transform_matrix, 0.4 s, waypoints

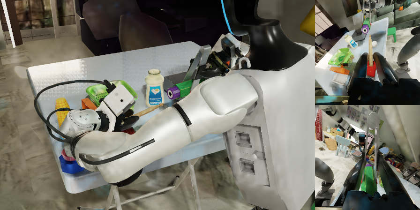R 233 -127 194, 24 97 2, 89 -22 40, 34. L 266 84 135, 5 -94 -33, -91 9 -41, 9. Camera -261 594 571, 58 -66 -48, -75 -66 0
right matrix: -0.394 0.888 0.236 0.233 0.076 -0.225 0.971 -0.127 0.916 0.401 0.021 0.194; gripper: 0.034
left matrix: -0.415 -0.909 0.047 0.266 -0.316 0.095 -0.944 0.084 0.853 -0.407 -0.327 0.135; gripper: 0.009

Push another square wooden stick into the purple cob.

right matrix: -0.408 0.900 0.156 0.226 0.046 -0.150 0.988 -0.120 0.912 0.410 0.020 0.196; gripper: 0.000
left matrix: -0.431 -0.900 0.060 0.269 -0.319 0.090 -0.943 0.079 0.844 -0.425 -0.326 0.139; gripper: 0.000
